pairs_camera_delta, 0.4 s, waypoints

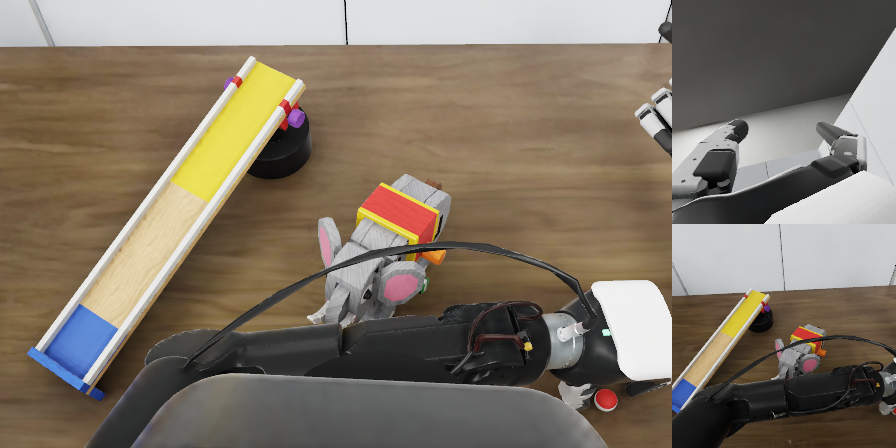R 301 -143 777, -64 -56 -53, 4 -71 70, 69, tips -5 94 187, -5 182 181, -14 122 115, -33 124 111, -52 127 109. L 267 166 871, 10 58 81, 98 -20 3, 38, tips 10 113 182, 8 170 177, 17 123 114, 36 124 110, 55 127 108. Camera 864, -6 -52 -85

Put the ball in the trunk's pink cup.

R: position x=+0 y=+0 z=+0 rotation rx=-0.1 ry=+0.0 rz=-0.1 grip=+7 thumb thumb_x=+0 thumb_y=+1 thumb_z=+0 index index_x=+0 index_y=+0 index_z=+0 | L: position x=+1 y=+6 z=+7 rotation rx=+0.1 ry=+0.5 rz=-0.1 grip=-7 thumb thumb_x=+0 thumb_y=+0 thumb_z=+0 index index_x=+0 index_y=-1 index_z=+0 middle middle_x=+0 middle_y=+0 middle_z=+0 ring ring_x=+0 ring_y=+0 ring_z=+0
